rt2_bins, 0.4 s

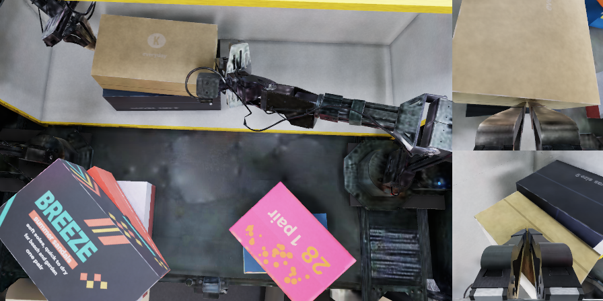R 236 4 220, 62 53 -58, -69 2 -73, 0. L 256 303 240, -29 -58 -76, -93 0 36, 0. Camera -147 -29 989, 20 1 -98, 4 -100 0

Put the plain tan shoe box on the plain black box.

0 131 126 118 128 127 127 255 128 129 119 129 128 129 255
